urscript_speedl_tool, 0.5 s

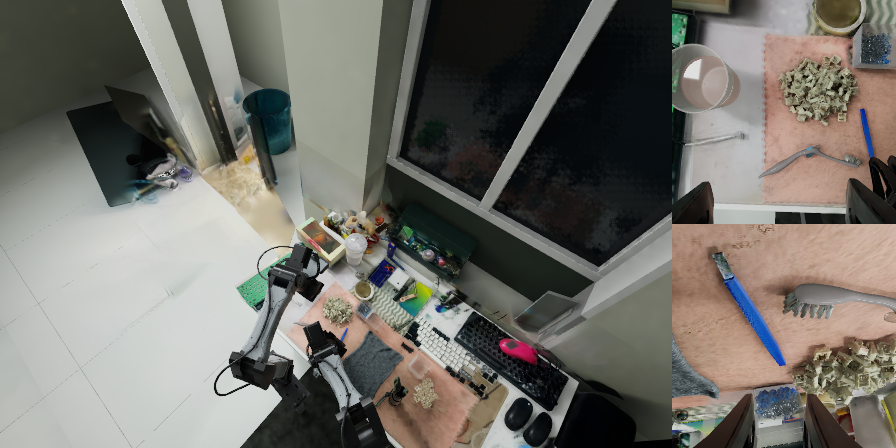R 1 1234 365, 25 84 48, -76 -14 64, 26. L -84 1032 490, 24 92 32, 79 1 -62, 64. Camera 1301, 0 81 59, 100 0 0

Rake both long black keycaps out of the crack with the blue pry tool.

speedl(in_tool([0.019, -0.004, 0.016, 0.03, 0.01, -0.07]), a=5) # right
rq_move(190) # right
speedl(in_tool([0.000, 0.000, 0.000, 0.00, 0.00, 0.00]), a=5) # left
rq_move(91) # left
